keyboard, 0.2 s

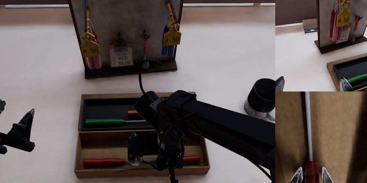R 71 703 281, 1 100 0, -2 0 100, 27. L -260 504 310, 26 26 93, 96 0 -27, 64. Camera 721, -1 82 58, 100 1 0

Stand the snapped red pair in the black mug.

R> x27
